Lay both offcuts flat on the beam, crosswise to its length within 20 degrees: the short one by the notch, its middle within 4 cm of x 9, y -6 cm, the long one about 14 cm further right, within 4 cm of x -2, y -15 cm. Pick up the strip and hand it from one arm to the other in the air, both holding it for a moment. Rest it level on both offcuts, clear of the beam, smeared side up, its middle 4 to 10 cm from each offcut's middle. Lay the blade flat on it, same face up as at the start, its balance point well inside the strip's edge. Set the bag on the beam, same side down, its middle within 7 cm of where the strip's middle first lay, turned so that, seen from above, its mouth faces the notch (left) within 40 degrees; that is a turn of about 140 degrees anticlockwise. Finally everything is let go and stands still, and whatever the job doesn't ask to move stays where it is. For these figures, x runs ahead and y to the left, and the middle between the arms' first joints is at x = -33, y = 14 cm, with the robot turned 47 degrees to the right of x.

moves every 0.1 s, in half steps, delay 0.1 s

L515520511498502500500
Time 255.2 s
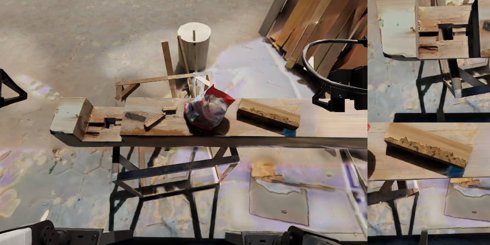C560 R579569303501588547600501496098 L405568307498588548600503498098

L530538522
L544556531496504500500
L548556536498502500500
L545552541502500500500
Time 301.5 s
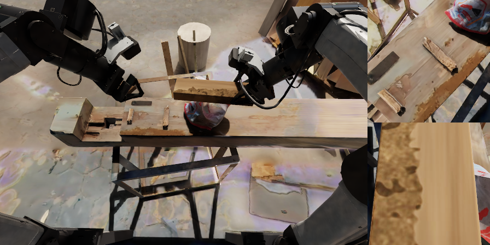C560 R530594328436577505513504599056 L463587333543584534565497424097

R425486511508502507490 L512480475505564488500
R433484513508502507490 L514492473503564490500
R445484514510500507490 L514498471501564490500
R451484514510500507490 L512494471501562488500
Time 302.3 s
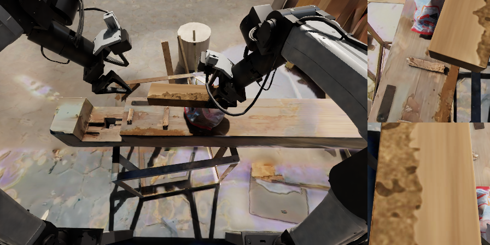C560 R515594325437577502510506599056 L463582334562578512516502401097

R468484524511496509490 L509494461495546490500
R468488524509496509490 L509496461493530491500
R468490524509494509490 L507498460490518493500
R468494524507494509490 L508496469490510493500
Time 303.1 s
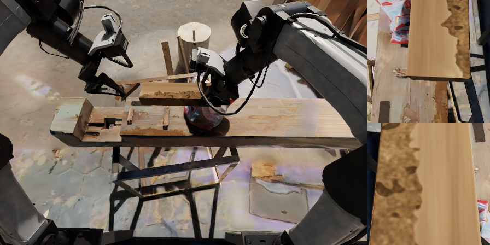C560 R510592325436577501506504600056 L464581331566575499497501400097

R483500519506496506490 L504500494
R483500519506496506490 L502500496
R483500519506496506490
R483498519506496506490
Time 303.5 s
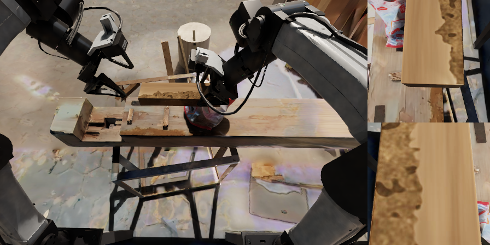C560 R510592326436577501506504600056 L465581330567574497496500400097

R485498517506498506490
R487496513506498506490
R491494509506498506490
R494494504502498506490
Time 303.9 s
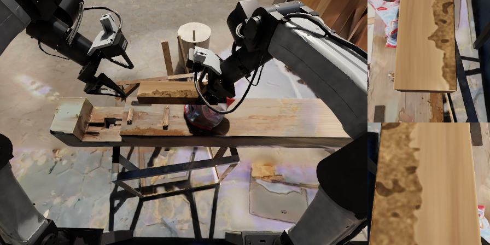C560 R509593328436576502506502600056 L465581330567574497496500400097

R496496502
R496498500
hold
hold
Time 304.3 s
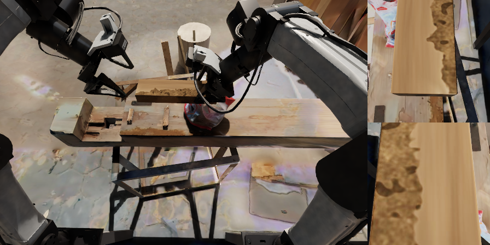C560 R508592328434575502505502600056 L465581330567574497496500400097

hold
hold
hold
L524512500
L548520500500502500500
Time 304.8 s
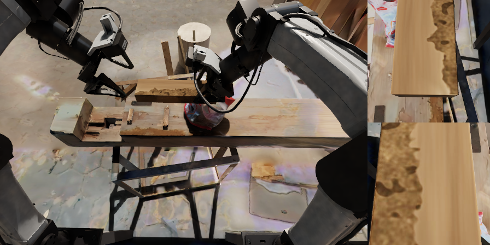C560 R508592328434575502505502600056 L465581330567574497497499400097

L560524500
L564518503506504500500
L552520508506500500487
L541520511506498500487
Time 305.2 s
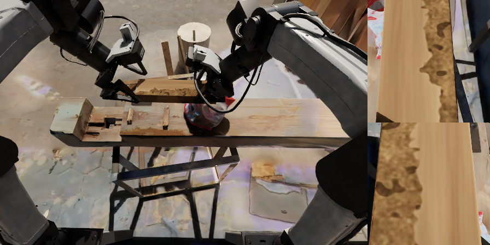C560 R508592328434575502505502600056 L475586328567574493493497400093

L533522512506498500492
L527516512508498501500
L523512512508498503500
L517510511508498503500
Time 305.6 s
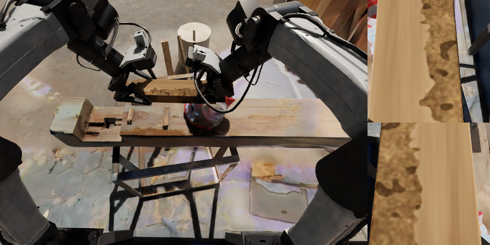C560 R508592328434575502505502600056 L479589328567574493493496400086

L515506509508498503500
L513510509506498502500
L514510507506498502500
L514508507506498502500
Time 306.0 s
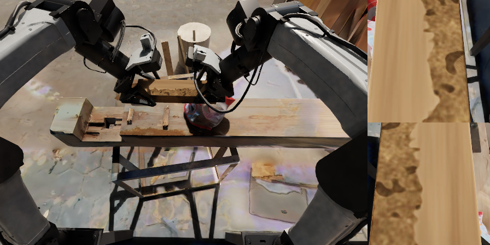C560 R508592328434575502505502600056 L482591329567574494494497400086

L510504507506498502500
L505500508506500500500
L501498508506500500500
L500498506506500502500
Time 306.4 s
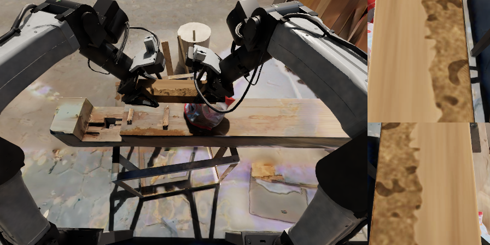C560 R508592328434575502505502600056 L483592329567574494494497400086

L500498506506500502500
L500498506506500502500
L502498506
L502498504
L502496502
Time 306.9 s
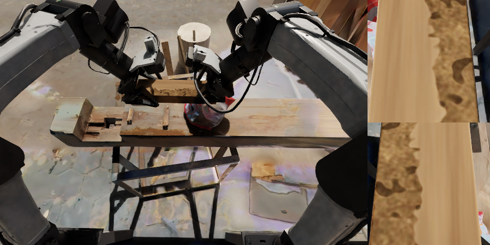C560 R508592328434575502505502600056 L483592329566575495494498400086

L500496502
L500496502
L500496500
L500496500
L500496500
L500496500502500498460
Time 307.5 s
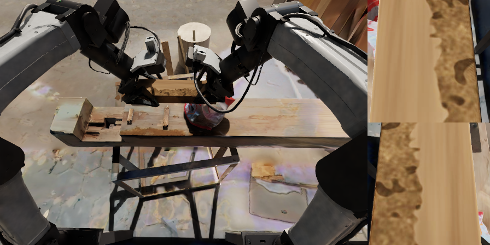C560 R508592328434575502505502600056 L483592329566575495494499400086

L500496500500500498460
L500496500500500498460
L500496500500500498460
L500496500500500498460
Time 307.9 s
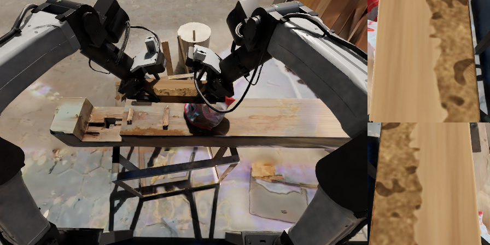C560 R508592328434575502505502600056 L483592329566575495494499400057

L500496500500500498460
hold
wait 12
R500500498500500500526
R500500498500500500526
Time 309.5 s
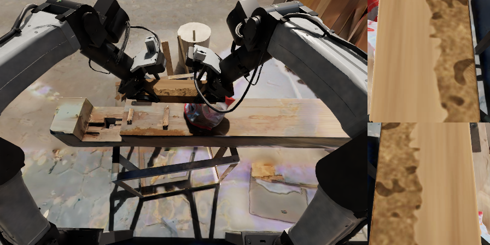C560 R508592328434575502505502600058 L483592329566575495494499400057

R502500498500500500523
R504502500
R504502500
hold
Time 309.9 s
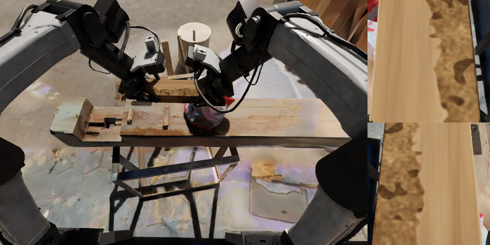C560 R507592328433574501504502600081 L483592329566575495494499400057

R504502500
R526484500500502496505
R548464498500502496505
R550462498
R550468496496510498500 L473504506
R541480489492518497500 L449510514
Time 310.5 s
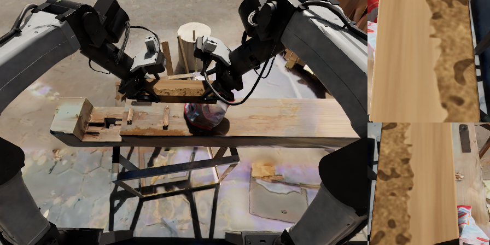C560 R514586330433574505507499600085 L483592329566575495494499400057

R531484490490530499505 L426518519
R525482492490544499505 L412526522
R520488497488554499500 L415538516
R519494511490560497500 L425548511
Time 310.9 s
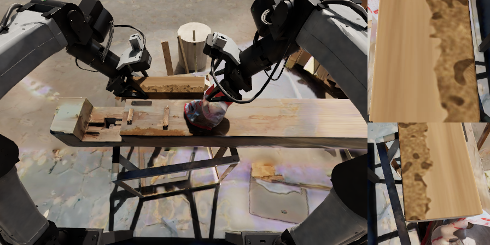C560 R518584327434574511522505597090 L471594334567574499496501400057

R518502523490562497500 L435564509496504502490
R520508532490564497500 L443574512494504502490
R516508531492564497496 L449588512494502502490
R512506529492564497500 L456594519
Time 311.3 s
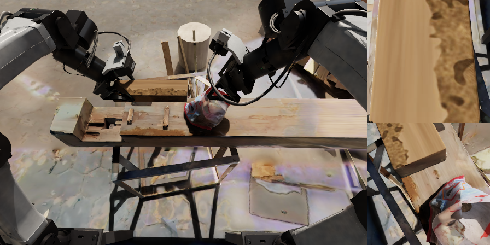C560 R521586329440576524548511587089 L461600336567575499496502400057

R508504525494566498495 L460606521
R508500525496566500500 L462610523494500502490
R510502525496568500500 L464608521494498500490
R512498525496568500500 L465604517494498500490
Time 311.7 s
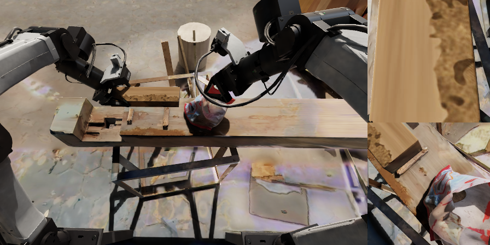C560 R521587330449579534570515570084 L456613339566575500497502400057

R512498525496568498500 L473596514
R512498523496568498500 L481590511494500500490
R514500521496568498495 L490582505492500499490
R517498517496570498495 L494576502492500499490
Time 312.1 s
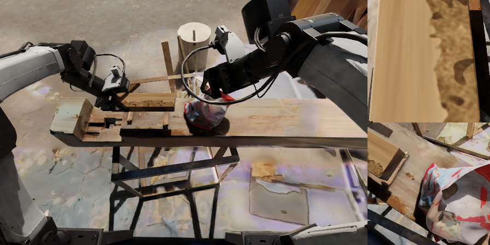C560 R521588332460581542585516550083 L453622341566575501498504400057

R519498517498570498500 L496568498492500499490
R519496517498570498500 L496566496490500499490
R519494517498570498500 L496560494490500499490
R519494519496570498500 L499558492488500499490
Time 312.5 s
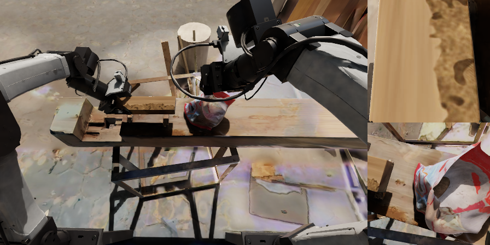C560 R521588332475584548596518519080 L453628343567575503498505400057

R519498519496570498495 L499554490488500501490
R519508517492570495495 L499552488488500501490
R521512514492570493500 L499552486486500501490
R521510512492570493500 L499552484486500501490
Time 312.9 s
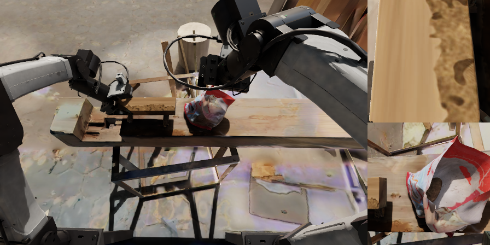C560 R521588334489586550598518490075 L453630344567574503498506400057

R523510510492570493500 L501554484486500501490
R523508508492570493500 L501554484486500501490
R524510506493570491500 L501550484484500501490
R524512502493570489500 L499544484484500501490
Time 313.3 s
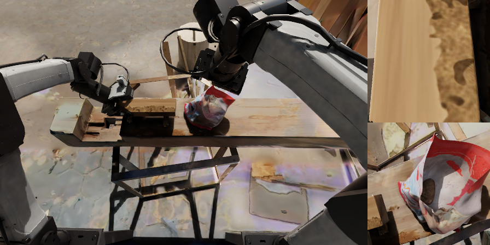C560 R521588335502589546590518461075 L453632344567574504498507400057

R526512500493568489494 L499540484484500501490
R526512498491568489494 L499536484486500501490
R526510496495552488500 L499536484486500501490
R527510494497534486500 L499536484486500501490
